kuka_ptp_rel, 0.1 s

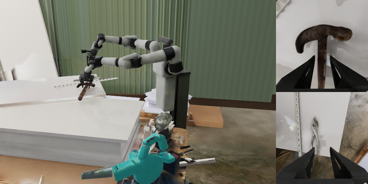R joints -68 70 -40 -77 50 70 -37, 483 -484 340, 43 4 -90, 11 -99 1, 44. L joints -77 -19 -54 -38 -14 23 -75, 567 -165 247, 12 -18 -98, -93 32 -17, 43. Camera 826 1701 880, -32 -88 -34, -94 34 0

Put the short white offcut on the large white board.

R: GRIP(44.9)
L: PTP_REL {A1 0.04, A2 -0.40, A3 0.53, A4 0.77, A5 -0.63, A6 -0.22, A7 -0.17}
L: GRIP(46.6)
